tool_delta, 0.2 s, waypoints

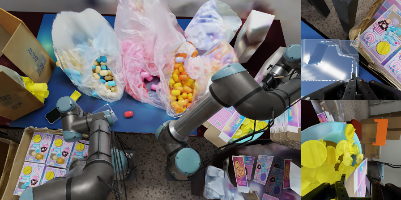R 523 1014 392, -58 47 -66, -23 -88 -41, 46. L -368 1164 327, 0 100 -1, -82 0 -57, 1. Camera 1209, 0 93 38, 100 0 0

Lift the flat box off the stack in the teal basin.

R500500500500500500460 L498491500500500515499
